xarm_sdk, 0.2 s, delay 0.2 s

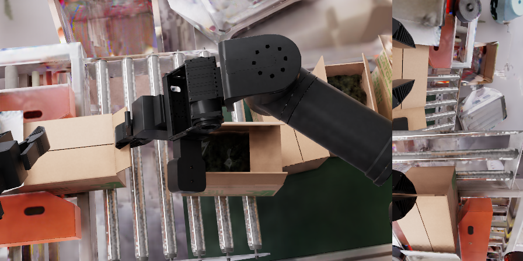R 453 96 312, 4 57 -82, 6 82 57, 2. L 464 241 382, 54 -18 -82, -7 -98 17, 45. Camera 200 19 1209, 27 -5 -96, -18 -98 0
right.set_servo_cartesian([453.0, 95.8, 312.1, 145.1, 0.1, 175.6])
right.set_gripper_position(22)
left.set_servo_cartesian([464.2, 241.0, 382.4, 168.1, -33.2, 2.4])
left.set_gripper_position(408)

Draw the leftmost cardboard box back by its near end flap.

right.set_servo_cartesian([452.3, 87.1, 313.1, 145.2, 0.2, 175.7])
right.set_gripper_position(0)
left.set_servo_cartesian([464.2, 241.1, 382.4, 168.1, -33.2, 2.4])
left.set_gripper_position(403)
